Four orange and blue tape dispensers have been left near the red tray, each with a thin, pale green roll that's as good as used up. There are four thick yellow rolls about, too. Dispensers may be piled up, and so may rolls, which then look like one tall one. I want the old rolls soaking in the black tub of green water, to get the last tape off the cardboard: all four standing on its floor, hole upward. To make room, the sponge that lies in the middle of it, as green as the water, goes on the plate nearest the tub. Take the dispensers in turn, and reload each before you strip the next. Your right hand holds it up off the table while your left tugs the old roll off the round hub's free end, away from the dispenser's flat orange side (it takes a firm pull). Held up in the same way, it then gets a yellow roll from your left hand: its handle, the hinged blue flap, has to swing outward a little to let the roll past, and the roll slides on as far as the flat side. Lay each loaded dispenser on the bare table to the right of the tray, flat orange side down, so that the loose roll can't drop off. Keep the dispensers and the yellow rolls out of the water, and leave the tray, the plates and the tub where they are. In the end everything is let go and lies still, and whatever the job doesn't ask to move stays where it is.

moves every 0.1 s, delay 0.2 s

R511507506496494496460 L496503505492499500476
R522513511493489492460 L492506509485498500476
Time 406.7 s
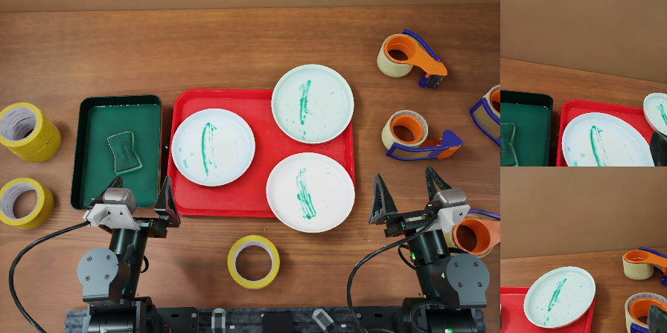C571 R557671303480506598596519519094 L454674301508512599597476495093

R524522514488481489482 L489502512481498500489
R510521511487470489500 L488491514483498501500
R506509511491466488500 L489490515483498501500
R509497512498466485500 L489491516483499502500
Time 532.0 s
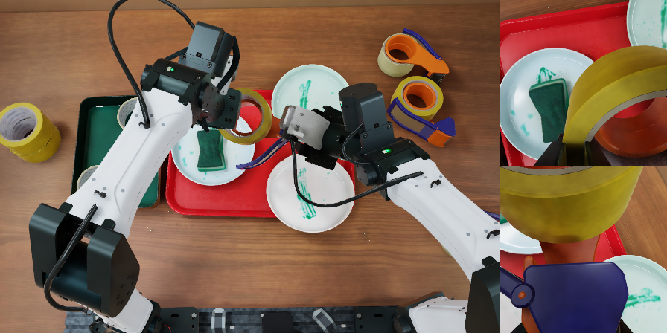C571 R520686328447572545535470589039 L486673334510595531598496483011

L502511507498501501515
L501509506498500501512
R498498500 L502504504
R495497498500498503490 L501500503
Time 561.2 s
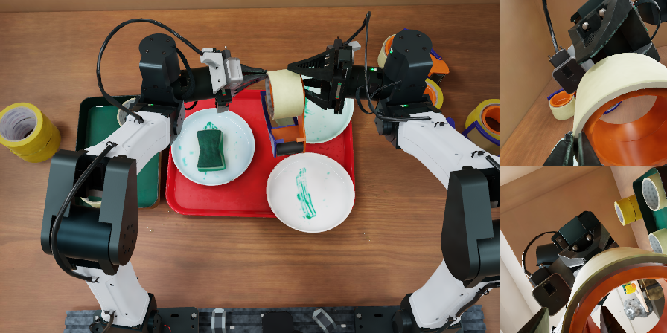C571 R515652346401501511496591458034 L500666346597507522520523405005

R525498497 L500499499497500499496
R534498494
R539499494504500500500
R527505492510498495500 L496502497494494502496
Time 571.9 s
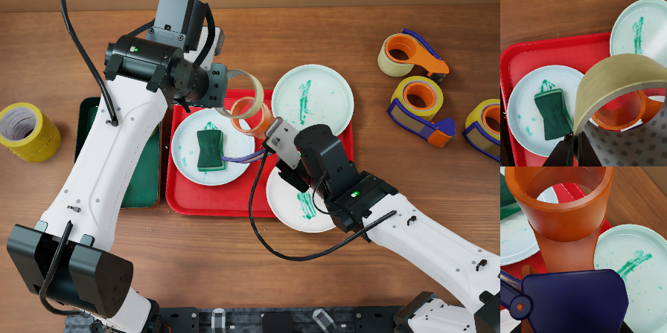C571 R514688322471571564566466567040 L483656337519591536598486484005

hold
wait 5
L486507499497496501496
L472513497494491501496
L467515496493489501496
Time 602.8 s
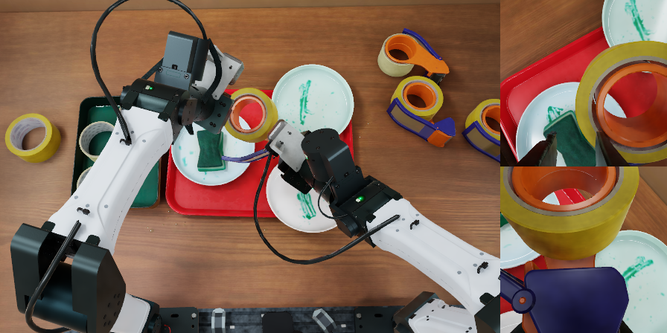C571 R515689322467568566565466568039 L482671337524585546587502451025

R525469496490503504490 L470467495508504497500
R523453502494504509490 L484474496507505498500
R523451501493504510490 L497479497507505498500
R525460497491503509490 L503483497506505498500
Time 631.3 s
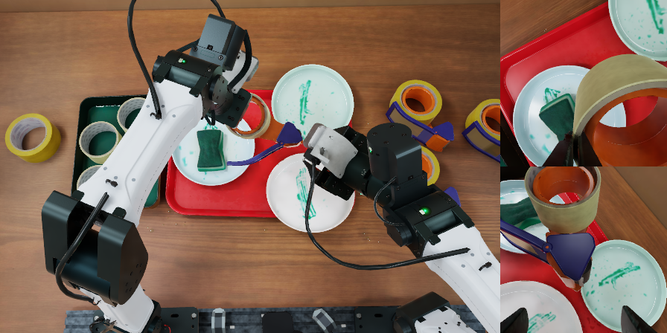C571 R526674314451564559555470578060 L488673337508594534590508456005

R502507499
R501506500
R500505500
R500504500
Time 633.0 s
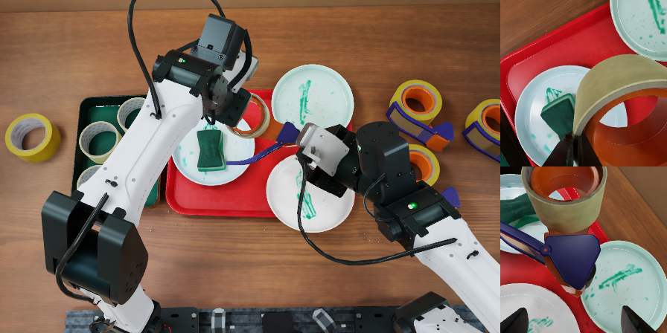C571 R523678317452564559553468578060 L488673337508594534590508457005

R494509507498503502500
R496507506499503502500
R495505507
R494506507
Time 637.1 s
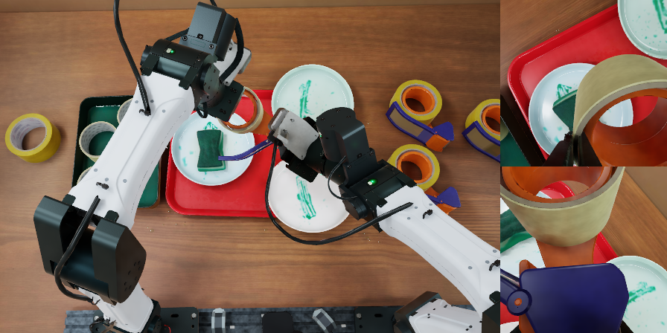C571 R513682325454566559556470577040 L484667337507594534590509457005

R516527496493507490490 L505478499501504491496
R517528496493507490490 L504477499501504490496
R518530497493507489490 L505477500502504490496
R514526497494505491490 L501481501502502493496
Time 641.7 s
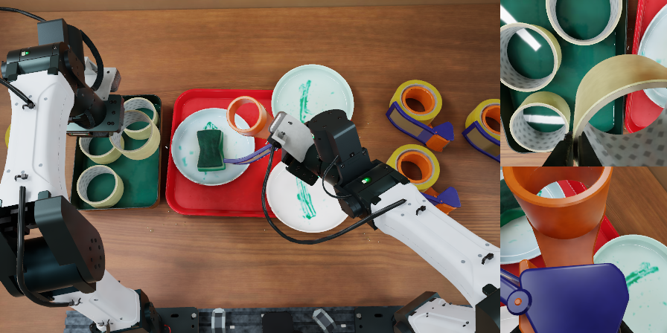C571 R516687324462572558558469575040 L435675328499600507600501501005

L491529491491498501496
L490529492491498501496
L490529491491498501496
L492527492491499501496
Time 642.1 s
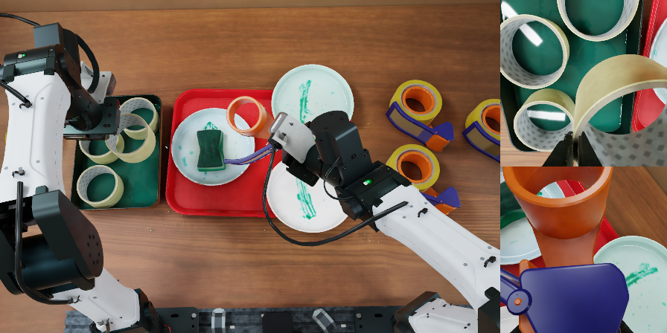C571 R516687323462572559558469575040 L432677327498600505600502504005

L495525492491499501496
L497523493492500501496
L498522493492500501496
L498522493492500501496
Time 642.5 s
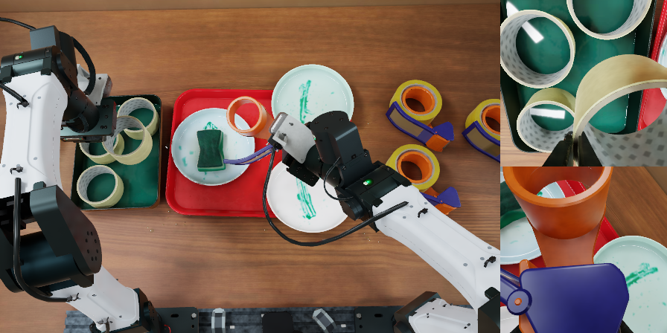C571 R516687323462572559558469575040 L430679327498600503600502505005

L498522493493500501496
L498518493494500501496
L499510496496500501496
L499503499
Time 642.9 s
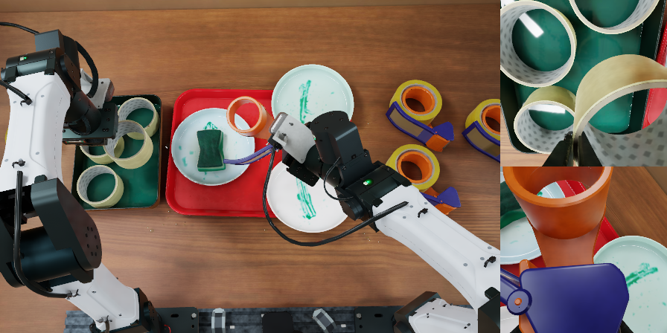C571 R516687323462572559558469575040 L430682326498600499600503505005

hold
hold
hold
hold
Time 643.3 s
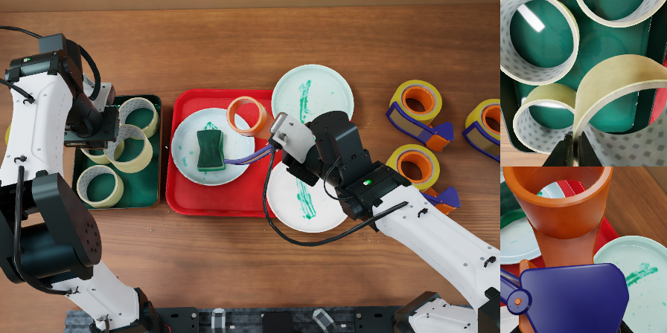C571 R516687323462572559558469575040 L430684326496600497600504505005

L500509501
L498518502
L499526501
L499529498
L499519497
L499516497
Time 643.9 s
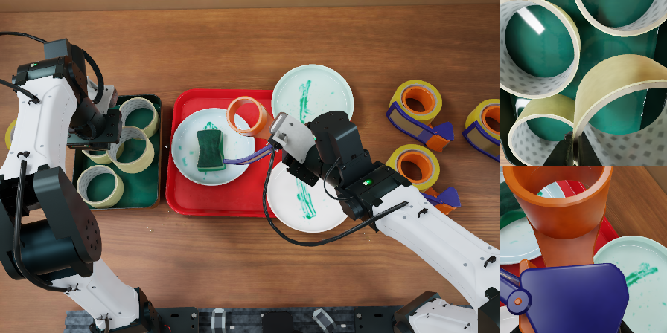C571 R516687323462572559558469575040 L429690327496600498600504505005

L499515499
L499517499
L499515497
L499511498
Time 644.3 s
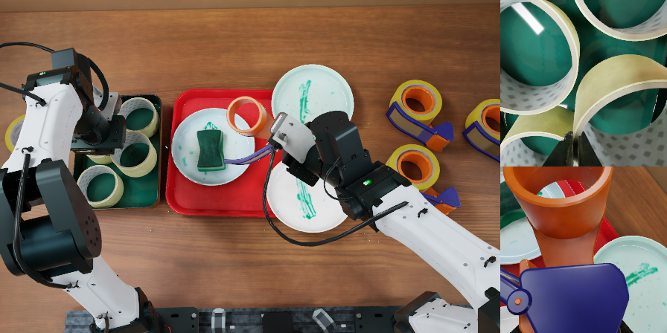C571 R516687323462572559558469575040 L429696327496600497600504505005

L499509498
L499509499
L499510498
L499510498
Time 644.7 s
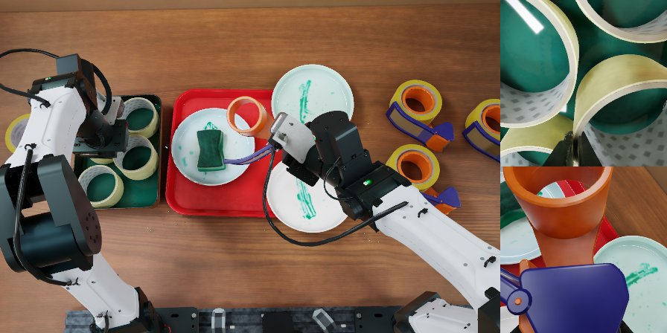C571 R516687323462572559558469575040 L429699326496600497600504505005

L499509498
L499506499
L499503499
L499502499
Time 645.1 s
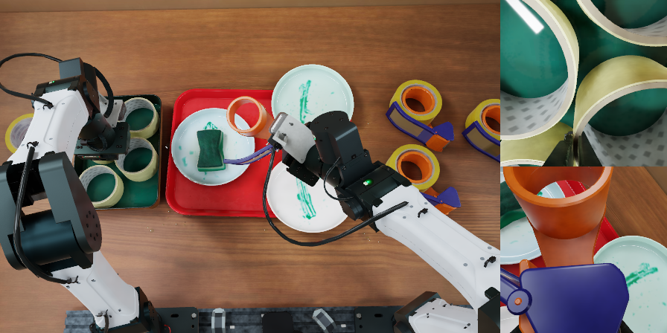C571 R516687323462572559558469575040 L429702326496600497600504505005

hold
hold
L500502499
hold
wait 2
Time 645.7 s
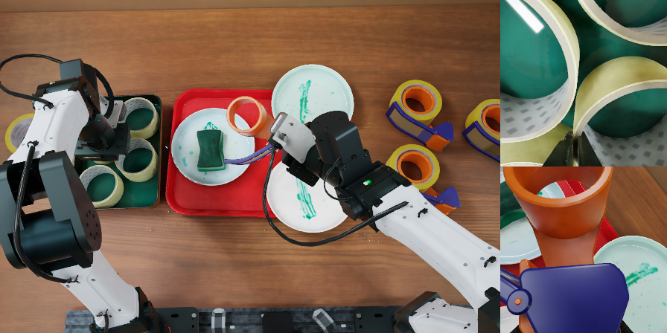C571 R516687323462572559558469575040 L429702326496600496600504505005

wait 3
L500500500500500500514
L500500500500500500509
L500500500500500500505
hold
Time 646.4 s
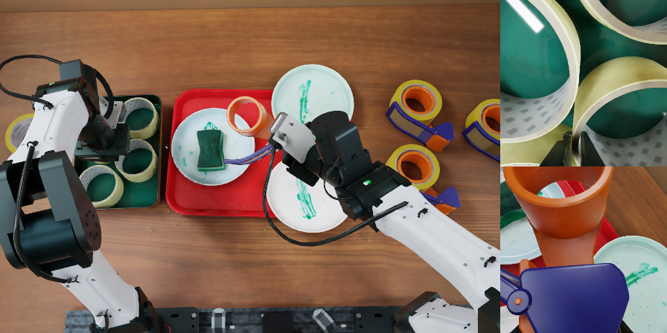C571 R516687323462572559558469575040 L429703326496600496600504505011

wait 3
L499494500
L499488500
L497482501
L495477505
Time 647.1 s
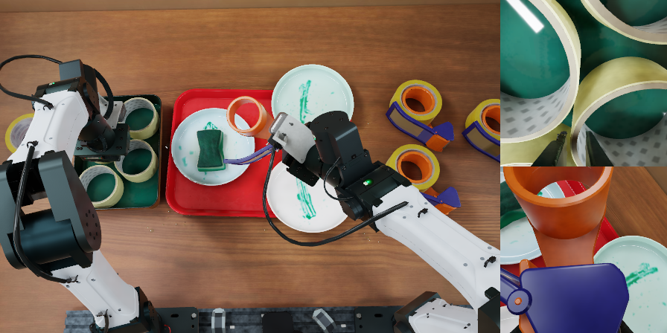C571 R516687323462572559558469575040 L429703326496600496600504505013

L487473511506500501527
L482473512507500501527
L472472512508500501513
L465470514509501501500
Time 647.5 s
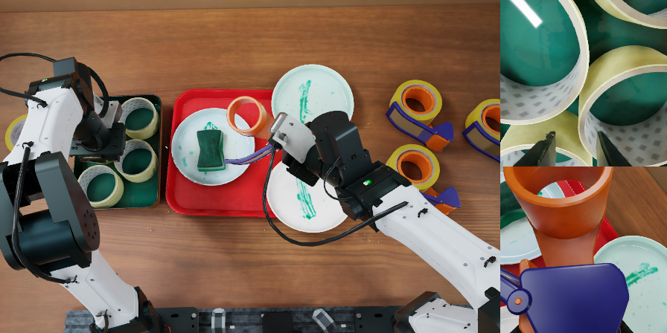C571 R516687323462572559558469575040 L427700325497600494600503505033

L469474513509502501500
L468477513508503500500
L467481512507503499500
L461481514508503499500
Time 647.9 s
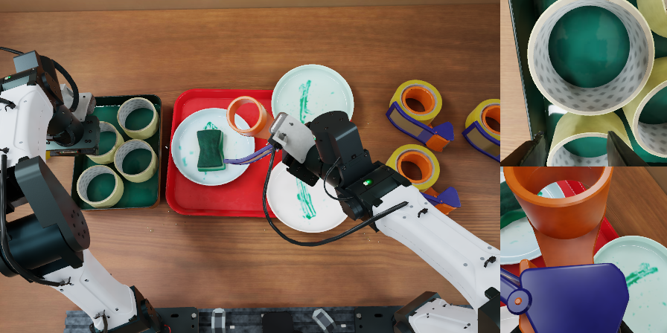C571 R516687323462572559558469575040 L416694327496600500600504508039

L471486511507503500500
L472487511507503500500
L469488512507503499500
L461487514508502499500
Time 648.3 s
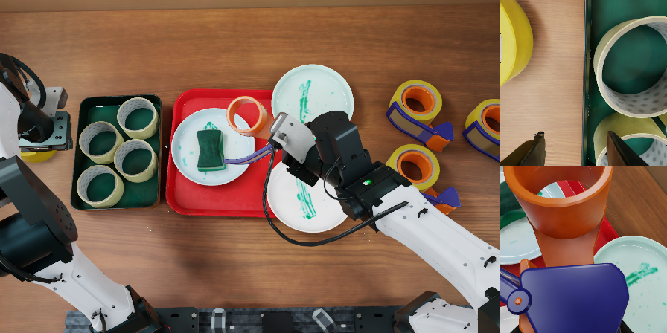C571 R516687323462572559558469575040 L404691328496600505600504508039

L470489510506502499500
L472491511506503499500
L469491513507504499500
L463492514508503500500
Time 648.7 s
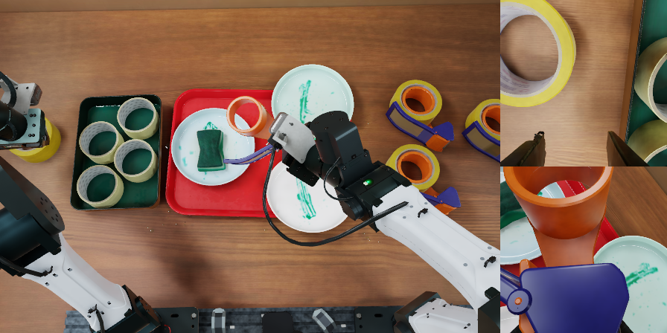C571 R516687323462572559558469575040 L392690330496599510600503508039

L470493510507502500500
L476494510507503500500
L481494511506503499500
L481495511506503499500
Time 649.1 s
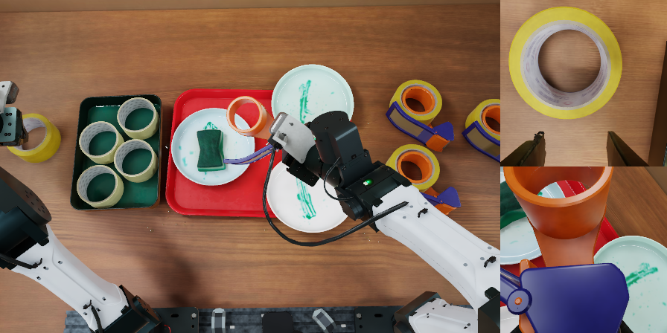C571 R516687323462572559558469575040 L381691332496599515600502508039

L484495509505502499500
L487494508505502500500
L490493508505502500500
L491493508505501500500
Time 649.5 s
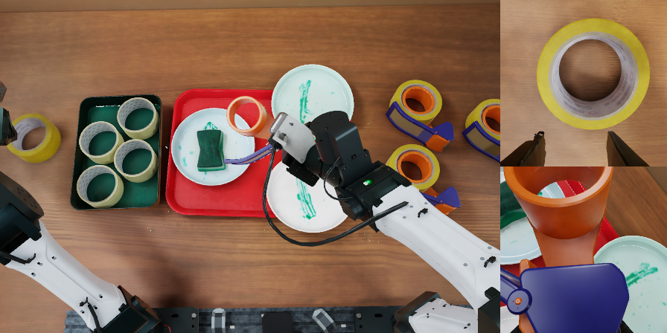C571 R516687323462572559558469575040 L375692333497598518600502507039

L491493508504501500500
L491494508504501500500
L491494508504501500500
L494493506504501499500
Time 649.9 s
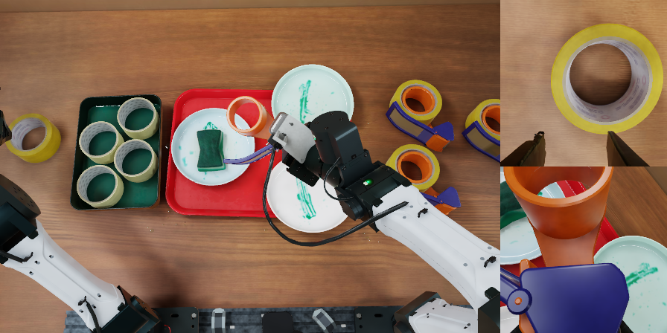C571 R516687323462572559558469575040 L372692334497598520600502507039

L497493506503501499500
L499492506503501500500
L500492506503501500500
L500492506
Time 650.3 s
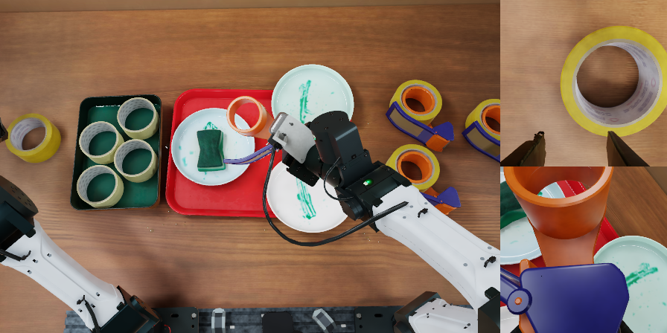C571 R516687323462572559558469575040 L370692334498598520600501507039

L500493506
L500494505
L501497503
L501498502
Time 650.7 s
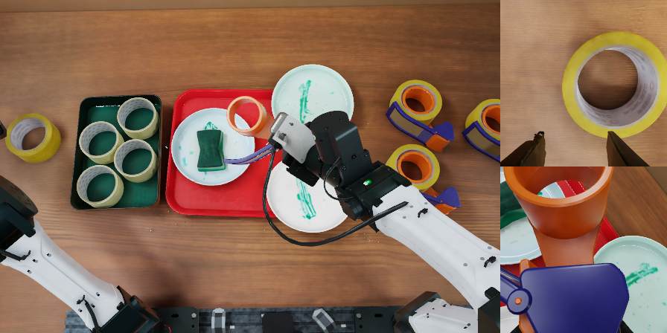C571 R516687323462572559558469575040 L369691335497597522600501506039

hold
hold
hold
hold
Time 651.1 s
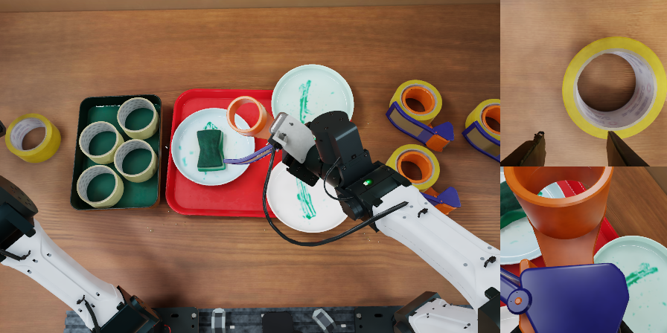C571 R516687323462572559558469575040 L369690335498597523600501506039

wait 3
L497511503
L494522506501500501500
L493530508
L498533504
L503532501
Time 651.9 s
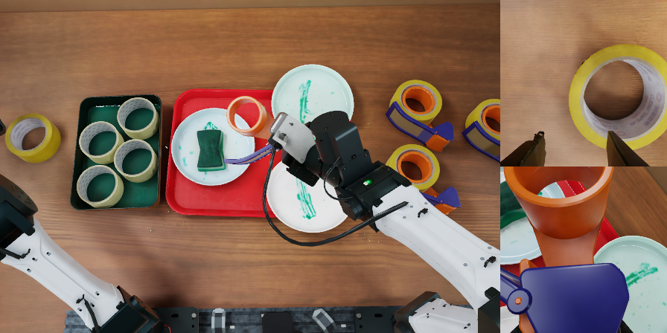C571 R516687323462572559558469575040 L367693337496597525600503506039

L504523499
L505519499
L504517500
L504519499
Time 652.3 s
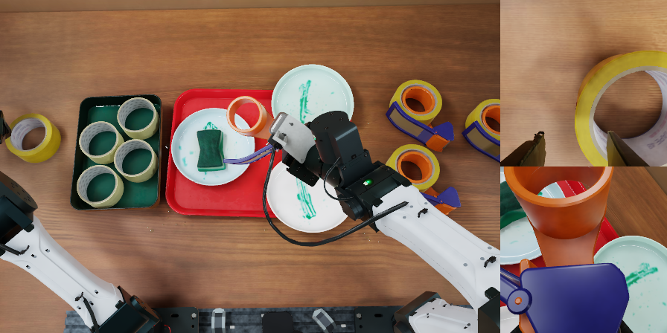C571 R516687323462572559558469575040 L366700339496597525600503506039

L505519498
L505519498
L505518498
L505518499
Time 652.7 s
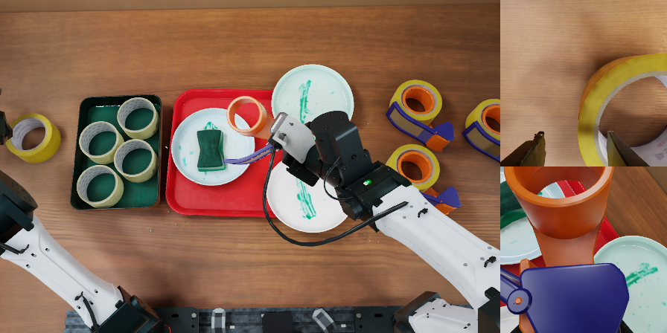C571 R516687323462572559558469575040 L366703339496597525600503506039

L506517499
L506514498
L507512498
L506510498
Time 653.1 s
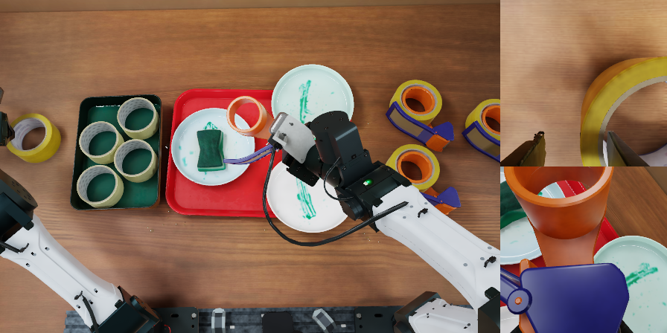C571 R516687323462572559558469575040 L365706340496597525600503506039

L506509498
L506509498
L506509498
L506508499
L504504500
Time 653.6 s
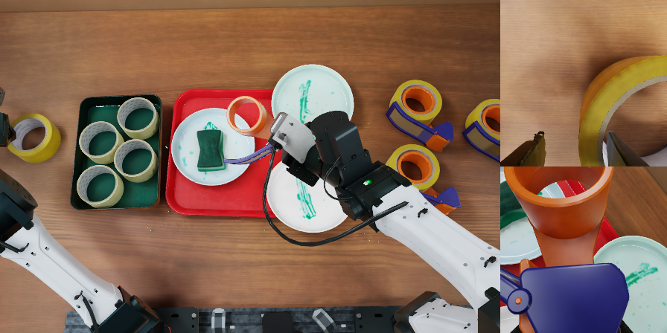C571 R516687323462572559558469575040 L366707339496597525600502506039

L503502501500499500460
L501501500500499500460
L500500498500500500485
L500500497499500500488
